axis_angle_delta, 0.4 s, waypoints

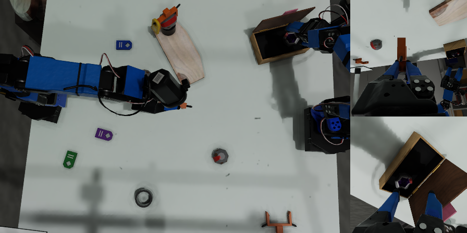R 201 -249 94, 36 11 -93, 46 84 28, 43. L 18 18 129, 2 -73 -69, 99 -6 10, 11. Camera -118 1 722, 16 2 -99, 12 -99 0

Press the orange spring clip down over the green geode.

right position: 2.0 -0.7 -0.1; gripper: 4.4
left position: 2.2 3.2 -0.7; rotation: -0.29 0.54 0.79 15.2; gripper: 0.0
